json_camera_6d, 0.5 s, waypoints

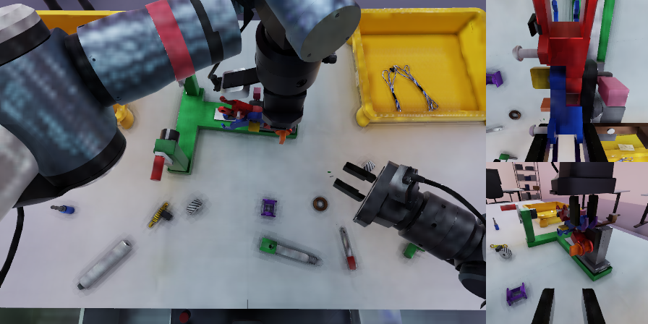R 184 24 491, -80 -49 36, 58 -78 22, 24. L 72 -96 502, 7 30 95, 12 -95 29, 28. Camera 602, 0 -29 -96
{"right": {"position": [0.184, 0.024, 0.491], "rotation": [-0.171, -0.386, -0.907, 0.580, -0.783, 0.224], "gripper": 0.024}, "left": {"position": [0.072, -0.096, 0.502], "rotation": [-0.991, -0.090, 0.102, 0.116, -0.950, 0.291], "gripper": 0.028}}

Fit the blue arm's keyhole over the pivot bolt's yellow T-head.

{"right": {"position": [0.184, 0.025, 0.491], "rotation": [-0.171, -0.386, -0.907, 0.580, -0.783, 0.224], "gripper": 0.024}, "left": {"position": [0.072, -0.097, 0.502], "rotation": [-0.991, -0.091, 0.101, 0.116, -0.952, 0.283], "gripper": 0.043}}
